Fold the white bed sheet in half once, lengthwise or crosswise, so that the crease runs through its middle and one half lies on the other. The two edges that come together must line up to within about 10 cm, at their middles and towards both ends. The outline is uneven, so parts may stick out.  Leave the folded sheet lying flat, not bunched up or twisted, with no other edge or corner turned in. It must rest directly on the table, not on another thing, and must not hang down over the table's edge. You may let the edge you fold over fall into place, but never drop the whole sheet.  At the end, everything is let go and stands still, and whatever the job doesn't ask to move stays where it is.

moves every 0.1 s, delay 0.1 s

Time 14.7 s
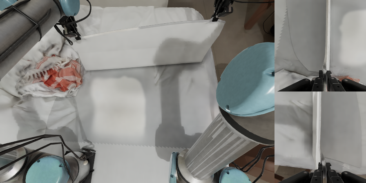C566 R590619392500600502493498600009 L429631379514599502510500400009

R500502522503500500492 L501502519499499500491
R501503523503500500492 L501502521
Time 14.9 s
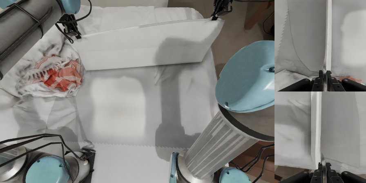C566 R590619395500600503493497600009 L429631381514599502510500400009

R501503524503500501492 L502503521
R501503521 L502502518
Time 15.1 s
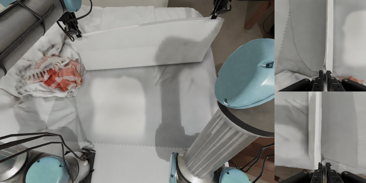C566 R590619397500600504493496600009 L429631383514599501510500401009

R501503521503500501492 L502503518
R501504521503500500492 L502504519500499500491
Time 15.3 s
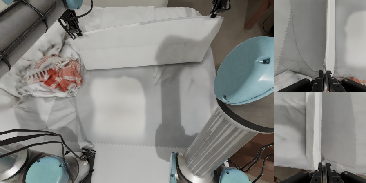C566 R590620400499600505493495600009 L429631386514599501510499401009

R501504522503501500492 L502504520
R501505523503501500492 L502505521
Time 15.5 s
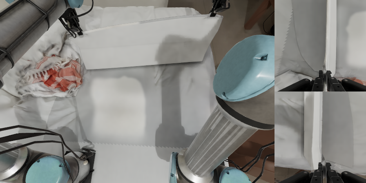C566 R590620402499600506493494600009 L429632388514599501511499401009

R501505524503500500492 L502505521
R501505522503500500492 L502504519500499500491
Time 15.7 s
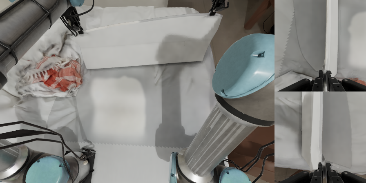C566 R591621405499600507493493599009 L429632390514599501511499401009

R501506522503500500492 L502505519
R502506522503500500492 L503506519
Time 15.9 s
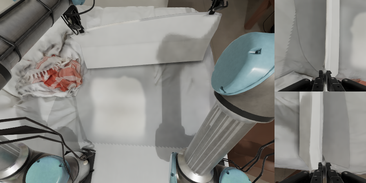C566 R591622408499600508493492599009 L430633393514599501511499401009

R502507522504500500492 L503507520
R502508523504500501492 L503507521500499501491
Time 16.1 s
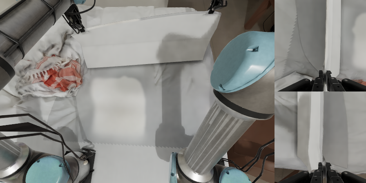C566 R591623410499600510493490599009 L430634395514599501512499401009

R502508523504500501492 L503508521
R502507521503500501492 L503507519
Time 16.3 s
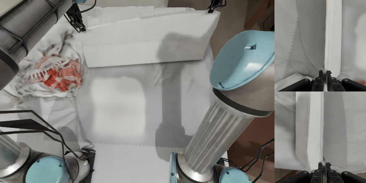C566 R591624413499599511493489599009 L430635398514599501512499401009

R503508521503500500492 L503507519
R503508521503500500492 L504508519
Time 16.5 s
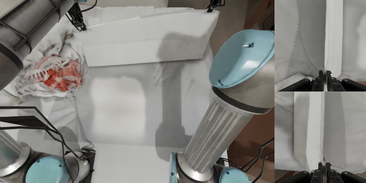C566 R591625416499599513493487599009 L430636400513599501512499401009

R503509521503500500492 L504509520
R503510522504500500492 L504510520
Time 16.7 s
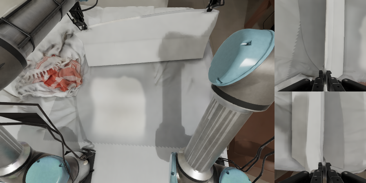C566 R592626418499599514493486599009 L431637402513599501512499401009

R503511522504500500492 L504510520500499500491
R503510520503500500492 L503509518
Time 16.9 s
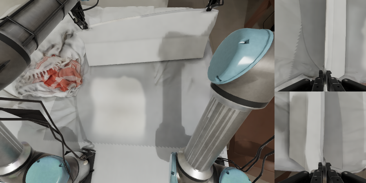C566 R592627421499599515493485599009 L431638405513599501512499401009

R503510520503500500492 L503510518
R503511520503500500492 L503510518
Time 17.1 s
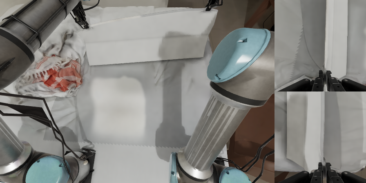C566 R593628423499599516493484598009 L432639407513599501513499401009

R503511520503500500492 L504511519
R503512521503500500492 L504512519
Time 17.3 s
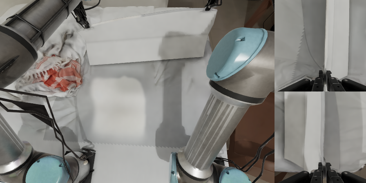C566 R593630426499598517493482598009 L432640409513599501513499401009

R503512521503500500492 L504512519500499501491
R503511519503500500492 L503511517
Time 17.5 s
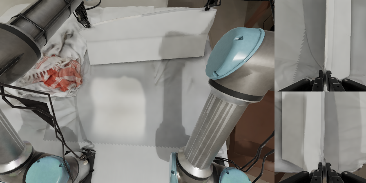C566 R593631428499598519493481598009 L433642411513599501513499401009

R503512519503500501492 L503511517
R503512519503500501492 L504511517
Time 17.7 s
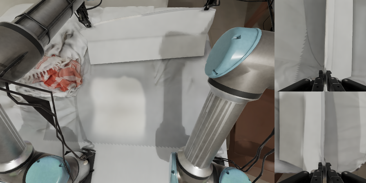C566 R594632430498598520493480598009 L433643414513599501514499401009

R504513519503501500492 L504512517
R504514519 L505513517500499500491
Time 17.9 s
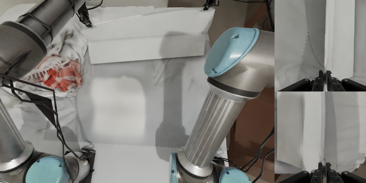C566 R594634433498598521493479598009 L433645416512599501514499401009

R504514519503501500492 L505513517
R504513517 L504512515
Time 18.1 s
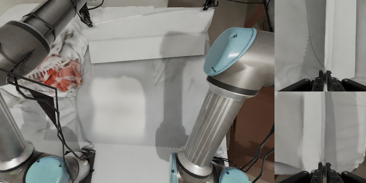C566 R594636435498598522493478597009 L434646418512599501514499401009

R504513517 L504512515
R504514517 L504513514500499501491
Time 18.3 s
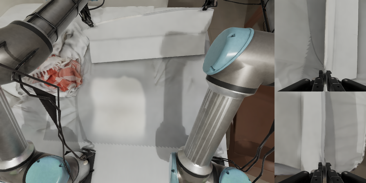C566 R595637437498597523494477597009 L434648419512599501514499401009

R504515518502500500492 L504513515
R504515518 L504514515
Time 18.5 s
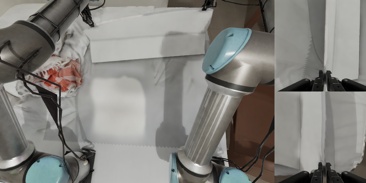C566 R595639439498597523494477597009 L434649421512599501515499401009

R504516519 L504514516
R503513516 L503512513500499501491
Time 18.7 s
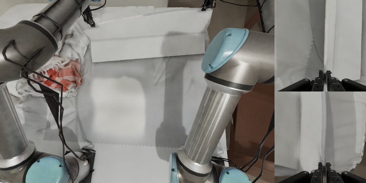C566 R596641441498597524494476597009 L435651423512599501515499401009

R503514516502500500492 L503513513
R503514515 L503513513
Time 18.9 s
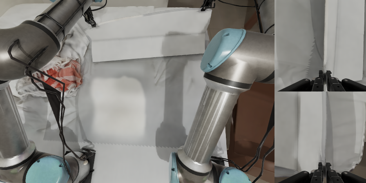C566 R596643443498597524493476597009 L435653425512599501515499401009

R503516516 L503514513500499501491
R503517516 L504515513
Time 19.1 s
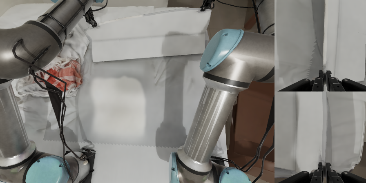C566 R596645445498597525493475597009 L435654426511599501516499401009

R503517517 L504515514500498501491
R503514514 L503513511
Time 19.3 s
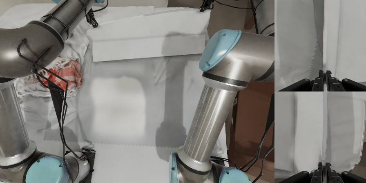C566 R597647447498597525493474596009 L436656428511599501516499401009

R503514514 L503513511
R503515513 L503513511500499501491
